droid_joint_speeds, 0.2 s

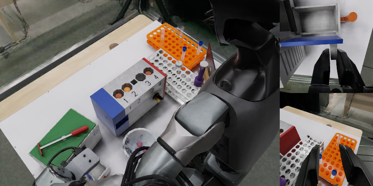R joints 17 -57 -29 -20 53 19 40, 259 -250 243, 79 49 -38, 52 -86 -2, 29. L joints -5 76 -13 39 -2 -33 -67, 147 358 73, 1 -27 -96, -99 -11 3, 10. Camera -75 345 773, 41 -36 -84, -66 -75 0

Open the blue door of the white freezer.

[0.00, 0.00, 0.00, 0.00, 0.00, 0.00, 0.00, 0.64, -0.02, -0.01, -0.01, 0.01, 0.00, 0.00, 0.01, 0.66]
